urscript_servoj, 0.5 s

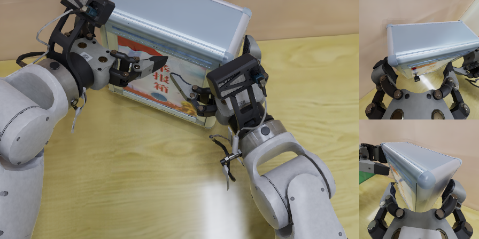R joints -76 -88 76 -95 -85 -12 12, 561 -52 239, 89 45 -3, 45 -89 0, 121. L joints 58 -89 -83 -90 65 -26 -53, 584 61 258, 67 -61 -42, -63 -77 12, 121. Camera 190 2 1023, 32 -1 -95, -3 -100 0
servoj([-1.3239, -1.5314, 1.3184, -1.6602, -1.4879, -0.2132, 0.2136]) # right
rq_move(0) # right
servoj([1.0060, -1.5468, -1.4414, -1.5742, 1.1308, -0.4472, -0.9323]) # left
rq_move(0) # left

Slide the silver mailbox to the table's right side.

servoj([-1.3210, -1.5391, 1.3018, -1.6735, -1.4808, -0.2269, 0.2040]) # right
servoj([1.0035, -1.5542, -1.4319, -1.5743, 1.1214, -0.4602, -0.9297]) # left
